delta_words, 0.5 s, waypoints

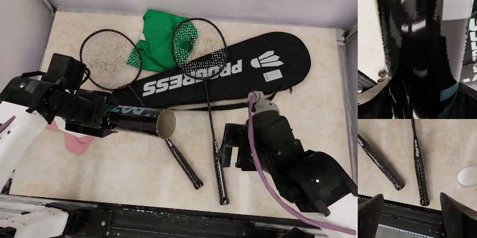R 142 591 66, -20 89 40, 97 22 0, 78. L -186 614 165, 18 98 11, 18 -14 97, 62. Camera 776, -1 97 26, 100 1 0

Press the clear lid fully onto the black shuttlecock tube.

R right 60 down 57 near 29 tipnear 9 ccw 26 tipright 11 open 1 L right 24 up 1 away 41 tipaway 8 cw 7 close 41
